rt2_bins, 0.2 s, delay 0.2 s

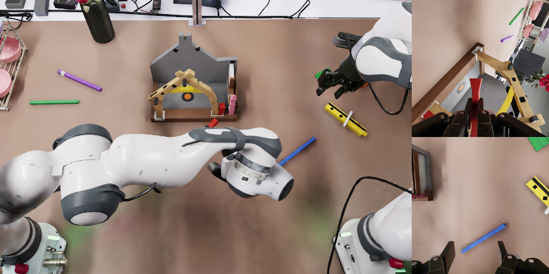R 411 -406 259, 0 25 -97, 2 -97 -25, 61. L 335 -26 155, 72 58 -38, 1 54 84, 10. Camera -188 0 1147, 45 -2 -89, -1 -100 1

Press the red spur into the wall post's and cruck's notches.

0 128 128 128 128 128 128 79 142 119 121 147 122 108 255
